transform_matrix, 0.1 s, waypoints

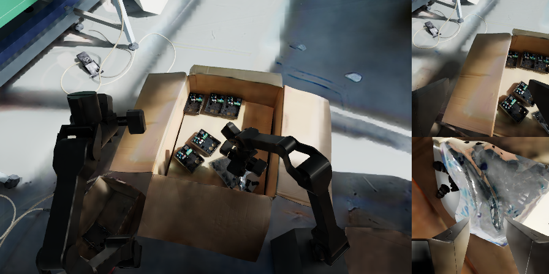R 340 -92 121, 7 -5 -100, 61 79 0, 35. L 355 304 481, 79 -1 -62, 1 -100 2, 86. Camera -48 50 1061, 48 0 -88, -3 -100 -2
right matrix: -0.790 0.609 0.071 0.340 0.607 0.793 -0.051 -0.092 -0.087 0.003 -0.996 0.121; gripper: 0.035
left matrix: 0.619 0.005 0.785 0.355 0.017 -1.000 -0.007 0.304 0.785 0.018 -0.619 0.481; gripper: 0.086

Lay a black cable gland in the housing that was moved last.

right matrix: -0.799 0.600 0.044 0.318 0.596 0.799 -0.083 -0.114 -0.085 -0.040 -0.996 0.119; gripper: 0.041
left matrix: 0.619 0.005 0.786 0.355 0.017 -1.000 -0.007 0.304 0.785 0.017 -0.619 0.481
